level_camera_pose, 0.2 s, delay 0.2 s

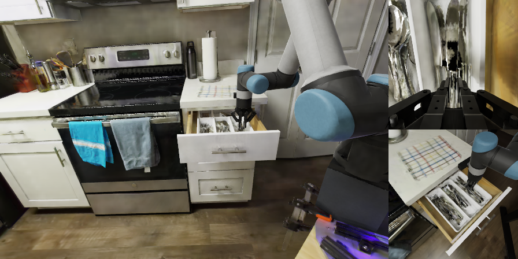R 228 463 912, 0 100 -1, 100 0 -9, 10. Camera 355, -3 46 89, 100 6 0
R557616478500600499600500491010

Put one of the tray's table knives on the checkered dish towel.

R558587465498599487599500487000
